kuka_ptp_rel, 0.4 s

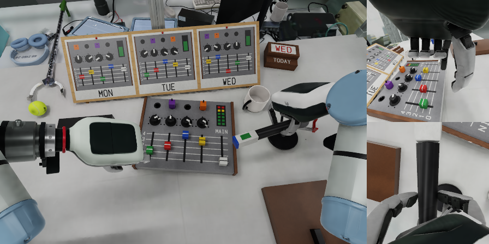R joints 33 -56 138 -287 -68 -103, 391 -336 212, -21 -9 -97, 96 16 -23, 29, tips 26 106 205, 29 148 205, 11 102 144, -14 105 142, -31 108 141. L joints -35 -127 -133 62 118 133, 331 131 211, 0 0 -100, 25 -97 0, 59, tips -32 87 216, -35 159 216, -14 98 148, 10 103 143, 26 109 141. Camera 157 -4 779, 46 -5 -89, -12 -99 0

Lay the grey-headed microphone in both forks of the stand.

R: PTP_REL {A1 0.44, A2 0.13, A3 0.01, A4 -1.15, A5 0.29, A6 1.04}
R: GRIP(0.0)
L: GRIP(65.2)
